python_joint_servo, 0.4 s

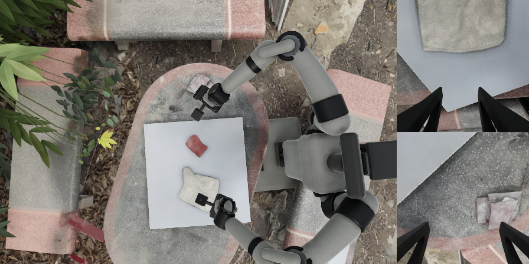R joints -78 65 -90 -105 50 54 -26, 354 -292 157, 2 1 -100, 76 -65 1, 79. L joints -99 31 -117 -90 121 42 10, 349 164 157, 0 1 -100, -47 -88 -1, 41. Camera 419 -88 1390, -1 -6 -100, -100 9 0
right.servo_j([-1.356, 1.136, -1.562, -1.824, 0.876, 0.949, -0.461])
right.gripper.move(0.079)
left.servo_j([-1.728, 0.544, -2.045, -1.578, 2.107, 0.731, 0.175])
left.gripper.move(0.041)

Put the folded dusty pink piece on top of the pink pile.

right.servo_j([-1.355, 1.135, -1.573, -1.820, 0.876, 0.967, -0.467])
right.gripper.move(0.080)
left.gripper.move(0.042)
